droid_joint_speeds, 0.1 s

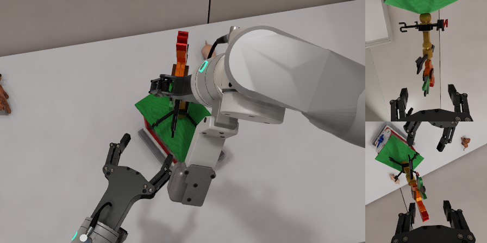R joints 131 24 -112 -89 16 -12 62, 484 -2 450, 41 24 -88, 19 92 33, 49. L joints -66 64 103 -124 118 20 -32, 454 56 319, 81 -58 -4, 58 81 0, 72. Camera 183 39 1065, 39 -6 -92, -15 -99 0

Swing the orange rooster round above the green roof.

done
